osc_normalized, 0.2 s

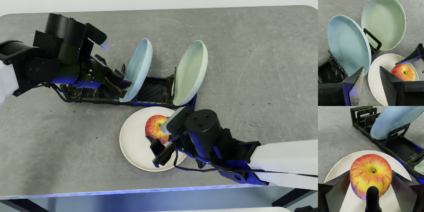R 261 -18 74, 60 61 -51, 72 -70 0, 67. L 335 63 181, 42 -57 -70, -75 -66 9, 29. Camera -44 -7 610, 58 -2 -82, -4 -100 0

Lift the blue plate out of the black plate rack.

[0.000, 0.024, -0.018, 0.000, 0.000, 0.000, 0.38, 0.031, -0.017, -0.014, -0.013, 0.007, 0.019, 0.32]
